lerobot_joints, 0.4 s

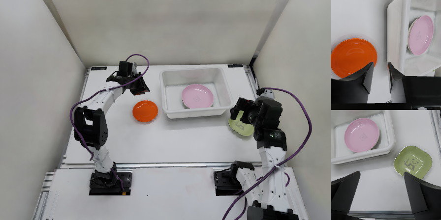R joints -10 42 50 -39 -9 7, 248 -315 246, 86 1 -50, -9 -98 -18, 87. L joints -13 105 86 -32 16 -32, 437 140 164, 54 -41 -74, 7 -85 52, 27. Camera -178 31 967, 52 0 -85, -1 -100 -1
{"right_j1.pos": -10.0, "right_j2.pos": 41.7, "right_j3.pos": 49.7, "right_j4.pos": -38.9, "right_j5.pos": -9.2, "right_j6.pos": 7.0, "right_grip.pos": 100, "left_j1.pos": -12.8, "left_j2.pos": 104.6, "left_j3.pos": 85.7, "left_j4.pos": -32.1, "left_j5.pos": 15.9, "left_j6.pos": -31.7, "left_grip.pos": 31}

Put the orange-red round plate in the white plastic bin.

{"right_j1.pos": -10.0, "right_j2.pos": 41.7, "right_j3.pos": 49.7, "right_j4.pos": -38.9, "right_j5.pos": -9.2, "right_j6.pos": 7.0, "right_grip.pos": 100, "left_j1.pos": -2.1, "left_j2.pos": 101.8, "left_j3.pos": 70.6, "left_j4.pos": -19.5, "left_j5.pos": 29.8, "left_j6.pos": -24.2, "left_grip.pos": 31}
